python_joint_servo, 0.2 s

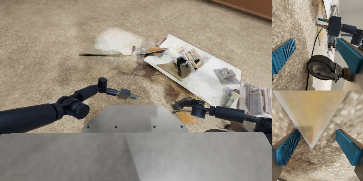R joints 121 -50 1 82 27 -37 41, 418 -396 16, 27 13 -95, -49 87 -2, 54. L joints -120 -107 108 -19 -80 60 35, 441 -13 141, -9 -94 -34, -9 -33 94, 62. Torso joints 16. Base. Camera 153 -2 879, 44 -1 -90, -1 -100 1
right.servo_j([2.110, -0.868, 0.022, 1.430, 0.469, -0.649, 0.713])
right.gripper.move(0.054)
left.servo_j([-2.092, -1.871, 1.887, -0.334, -1.397, 1.052, 0.619])
left.gripper.move(0.062)
torso.move(0.016)
base.move(0.000, 0.000, 0.000)

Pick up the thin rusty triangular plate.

right.servo_j([2.114, -0.872, 0.010, 1.438, 0.469, -0.650, 0.699])
left.gripper.move(0.061)
